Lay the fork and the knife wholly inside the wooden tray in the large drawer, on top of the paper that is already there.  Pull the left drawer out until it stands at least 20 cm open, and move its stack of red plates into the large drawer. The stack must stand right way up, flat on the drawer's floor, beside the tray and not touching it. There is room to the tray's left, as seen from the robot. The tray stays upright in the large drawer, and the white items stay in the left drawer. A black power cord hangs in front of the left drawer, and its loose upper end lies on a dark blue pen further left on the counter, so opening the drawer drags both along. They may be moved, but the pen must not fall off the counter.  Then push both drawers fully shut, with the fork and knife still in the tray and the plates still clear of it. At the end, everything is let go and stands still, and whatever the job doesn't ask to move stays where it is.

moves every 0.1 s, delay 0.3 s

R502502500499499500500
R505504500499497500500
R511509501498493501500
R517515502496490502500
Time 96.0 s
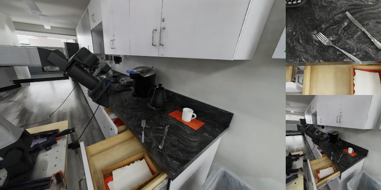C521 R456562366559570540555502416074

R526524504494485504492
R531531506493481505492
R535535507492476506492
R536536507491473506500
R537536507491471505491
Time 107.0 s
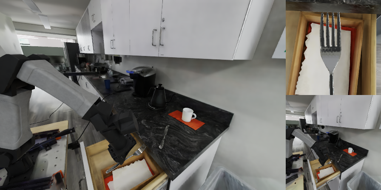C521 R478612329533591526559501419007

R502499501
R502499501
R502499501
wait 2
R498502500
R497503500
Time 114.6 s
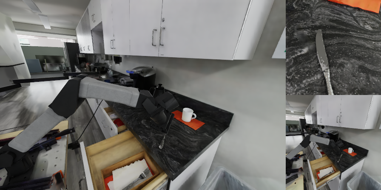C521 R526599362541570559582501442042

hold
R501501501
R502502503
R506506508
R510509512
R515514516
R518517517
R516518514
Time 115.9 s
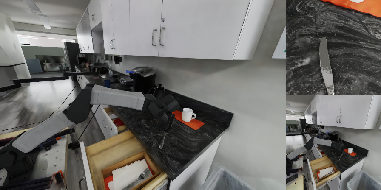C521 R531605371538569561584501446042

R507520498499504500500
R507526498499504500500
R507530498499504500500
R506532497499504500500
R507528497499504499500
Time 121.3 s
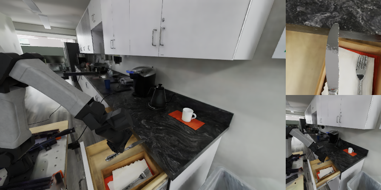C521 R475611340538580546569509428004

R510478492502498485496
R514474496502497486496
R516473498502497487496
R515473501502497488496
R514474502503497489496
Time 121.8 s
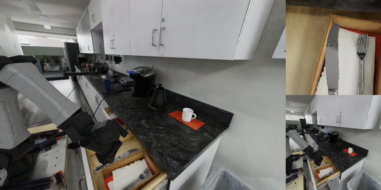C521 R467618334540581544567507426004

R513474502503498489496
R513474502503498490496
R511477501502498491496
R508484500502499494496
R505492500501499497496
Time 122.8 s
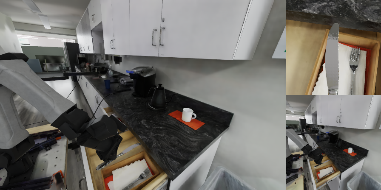C521 R471611334547575547569502428004

R502498500
R502498500
R502498500
R502498500
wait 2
R498502500
R498502500
R498502500
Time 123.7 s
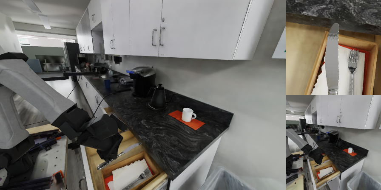C521 R472611334548574547569501428004

R498502500
R498502500
R499505500
R499508500
R501516501
R502525501499499501496
R504538502499498501496
R504549502499497502496
R503553504499497502496
R502553505499496501496
R503546506500496499496
R504541507500497498496
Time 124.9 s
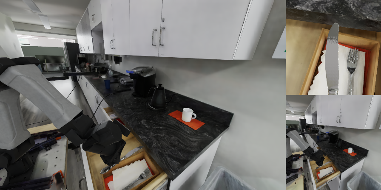C521 R475619334546575547569502428004

R504535508501497497496
R504533510501497497496
R502531509502498497496
R501530509502498497496
R499529507503498497496
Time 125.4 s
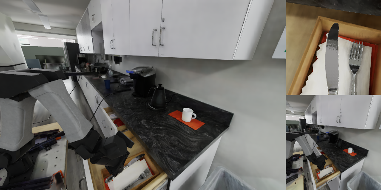C521 R477633335545575547571502429004

R496528507504498498496
R494528507504498498496
R492528506504499499496
R491526505503499500496
R489525504503499501496
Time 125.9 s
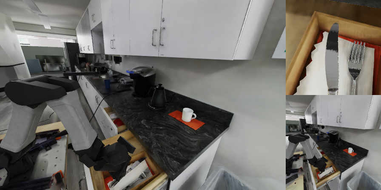C521 R480642336548573549572500430004

R489520504
R489517504
R489513504
R489512504
R488512504502500502520
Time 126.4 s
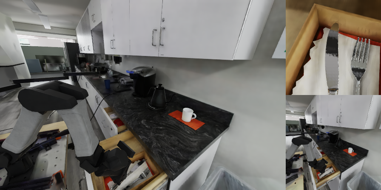C521 R481648337549571550572499431004

R487512504502500503520
R487513503502500503518
R485514503502500504500
R484513502502500504500
R487509502501500504500
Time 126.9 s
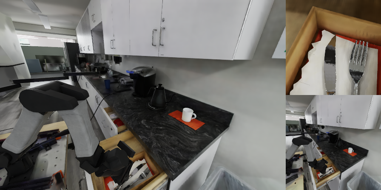C521 R482647337551570550572498431025

R494504501
R501497501
R502493500
R501485500
R501476500
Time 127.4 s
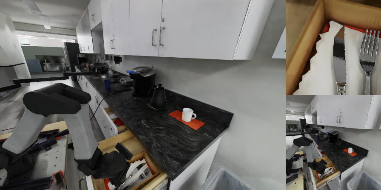C521 R478651338548571551572502431024

R501462500
R501451500
R496446506499498500500
R486448512498497501500
R473454523496494503500
R464459530494492505500
R461466533492491505500
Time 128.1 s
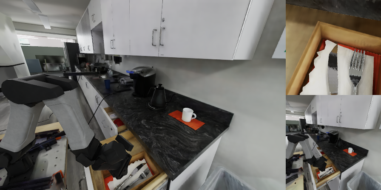C521 R481636338552568552572498431024

R461471531490492504500
R459479531488491503500
R458485531487491502500
R456491534485489500505
R456495535484488499505
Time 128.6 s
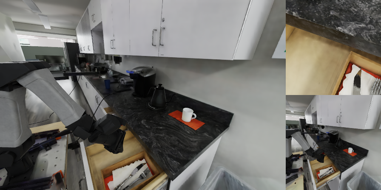C521 R472619354546569557582493443024

R454497540482485497508
R454498543481484495500
R454496548480482493508
R459493552481482491505
R465490556481482490507
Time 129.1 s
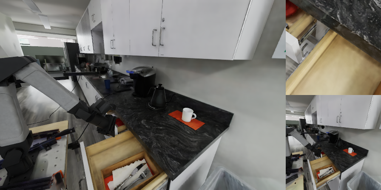C521 R455617375533576556593484467032

R466493555481482489500
R463496553479481489507
R461497551478480489505
R462503551478480489506
R464507549479481489500
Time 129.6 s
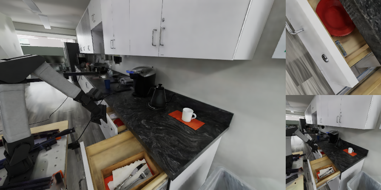C521 R434616402522582552596472504042

R468515541481483490500
R472520535482485490500
R478520526484488491500
R483517522487490492500
R488511516489492493500
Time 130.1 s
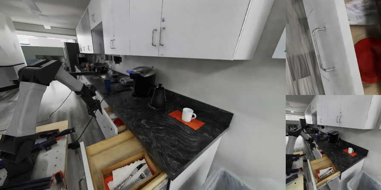C521 R416620429517589543588467535048

R492507513491493493500
R496502507492495494500
R499500503493496494500
R501497498494497495500
R503495496495497495500
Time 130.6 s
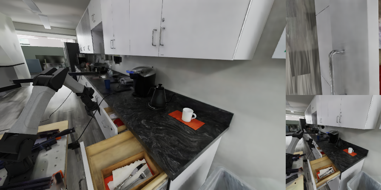C521 R408629440516592536581467548048

R503494496495497495500
R503494496496497495500
R503494497496498496500
R502495497496498496500
R502495498497498497500
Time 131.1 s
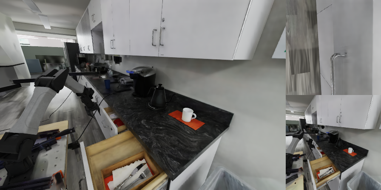C521 R408630441517592534580467550048

R501497499498499498500
R501500498
hold
hold
hold
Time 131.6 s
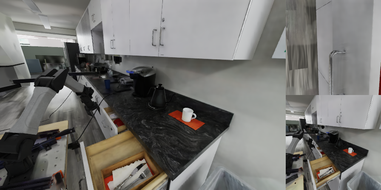C521 R408628440519593532578466552048

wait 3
R501503503
R502506504
R504515508
R507522511
R510529516
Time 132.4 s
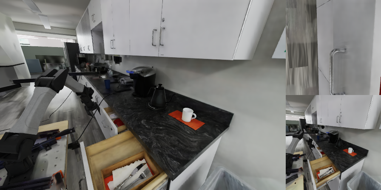C521 R408629440520593531578466552048

R512533520
R514534523504500500500
R516533523505500500500
R515531520505500500500
R513530518506500500500
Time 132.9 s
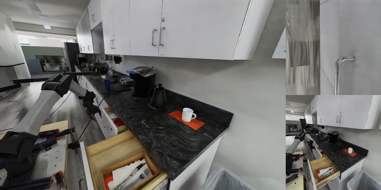C521 R409640443519594527578468554048

R510526515506500501500
R508523514506500501500
R507515513506501501500
R506509514507501501500
R506502513507501501500
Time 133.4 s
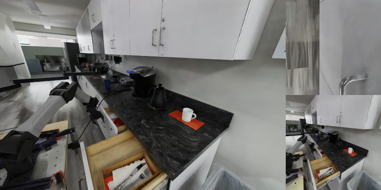C521 R412654445520594526577468555048

R506499513507501501500
R506498512506501501500
R506498510505501501500
R505498509505501501460
R505499508505501501460
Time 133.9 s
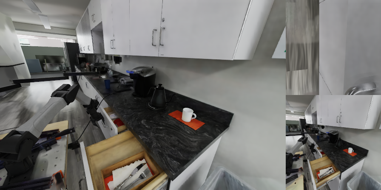C521 R412658446520594527577468555048

R505500506504501501465
R500502501501500502486
R496503499500499502494
R497502499500500502494
R497502499500500502494
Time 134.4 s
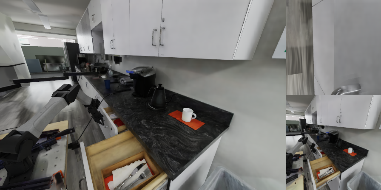C521 R415657449522592531577464553006

R494502497
R492502495
R484503490
R476503484
R463503474
R448503464498500503494
R433504452495501505494
R421503445493501507494
R415503441492501508494
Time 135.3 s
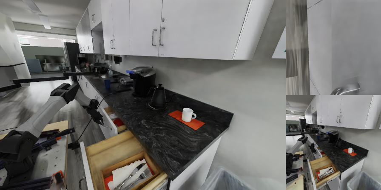C521 R414657449525590537575458551006

R415504440492501508494
R423503446493501508494
R432503452494501508494
R446503463495500508494
R456503470496500509494
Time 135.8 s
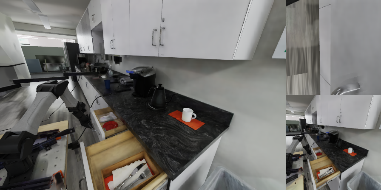C521 R393657434527590535575457551006

R473502482496500509514
R485502490496499510510
R492502495496499510523
R503500499496499506509
R502495499497499505507
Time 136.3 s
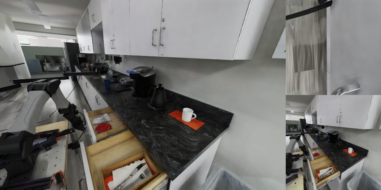C521 R383657428527590534575458551013

R505488499497500503500
R504475498
R502461499
R502440502
R503422505
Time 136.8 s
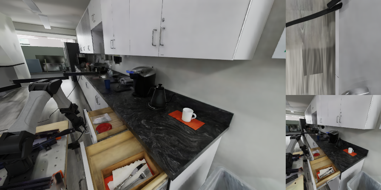C521 R383658428520592532578465552030

R505416506503502501500
R508420504503505501500
R518435495504518505500
R527447487505531508500
R538459478507548512500
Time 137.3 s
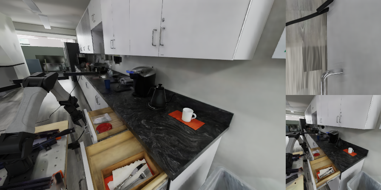C521 R383641429520593533578465552030

R543465476510558515500
R544472475513564516500
R543477474515567517500
R542487471515567517507
R541495470514567518507
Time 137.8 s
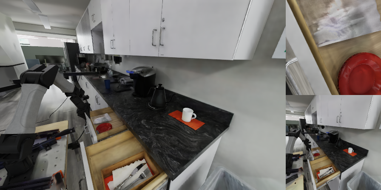C521 R396627428525592532596472508030

R535500474513559516508
R529500480513552514500
R517496489512539510500
R508491497512528507500
R501488503510517504500
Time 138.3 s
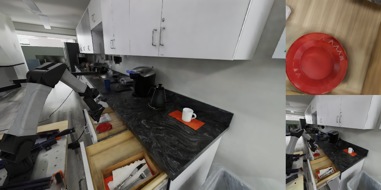C521 R415627419532592522573491432039

R498487504508509503500
R498486503507506501500
R499485502506504501500
R499486501505503500500
R499485501505502500500
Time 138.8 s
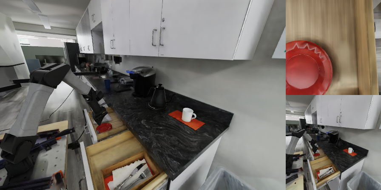C521 R419629417532593518552499414039

R500487501504502500500
R501491502503501500500
R501497500
R500502498
R499503497
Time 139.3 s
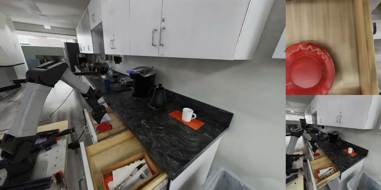C521 R419625418532592522549503413039

R499502499
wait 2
R500504500
R501507501
R503515503
R505523505
R508535507499500500506
R510546507497500501506
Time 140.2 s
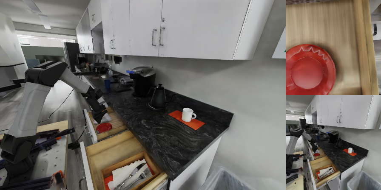C521 R419625419532592523549505413039

R511550509497499501506
R512546513
R512537519
R512530522503498498500
R511525519502498498500
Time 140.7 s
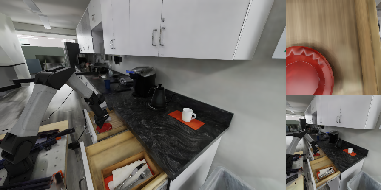C521 R421637419531593520547503412047

R510523515501498498500
R509521511
R508520508
R508520507
R508520507
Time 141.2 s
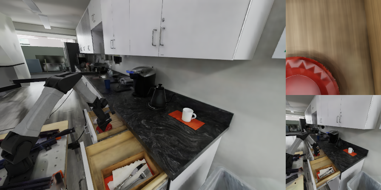C521 R424646423532592522547504412047

R507518507
R506516506
R504513505
R504511504
R503511503
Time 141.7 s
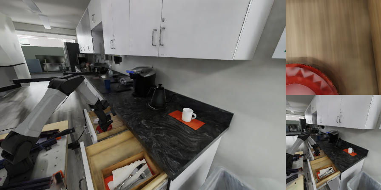C521 R426650424532592522547505412047

R503511503
R503511503
R502510502
R501506500
R501502500
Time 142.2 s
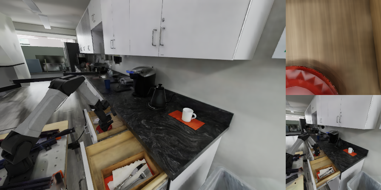C521 R426651425532592522548505412047

hold
hold
hold
hold
hold
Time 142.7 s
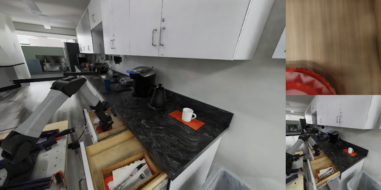C521 R426653425532592522549504413047

R501501498500500501484
R502501496500500501484
R501501496500500500462
R500501497500500500476
R498501496500499500480
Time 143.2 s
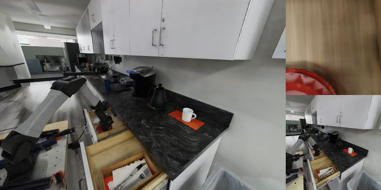C521 R427653425532592522549504413031

R497501495499499500482
R497501495499500500482
R497501494499500501482
R498496495
R500491496
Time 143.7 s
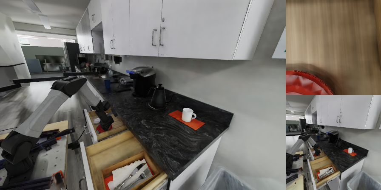C521 R427653426532592523549505413019

R504476498
R508462501
R512444504
R516428510
R518422516
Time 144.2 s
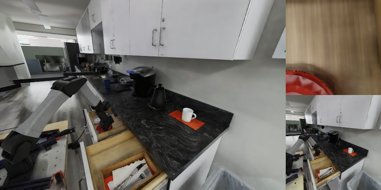C521 R428652426531592523549505413019

R517424515503501498490
R513437505502502499490
R510451493500504500490
R509462480499507501490
R511466474501510501490
